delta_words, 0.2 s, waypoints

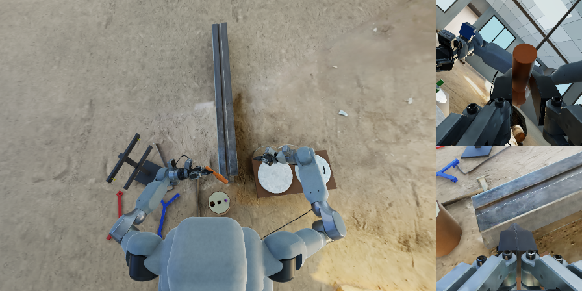R 199 1249 395, -79 60 14, 27 14 95, 0. L -44 1104 284, 91 -41 -2, -31 -67 -68, 16. Camera 1516, -1 93 36, 100 1 0

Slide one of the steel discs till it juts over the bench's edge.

R right 26 down 12 away 14 tipaway 2 ccw 6 tipright 11 L right 4 up 9 near 15 tipaway 10 cw 6 tipleft 5 close 16
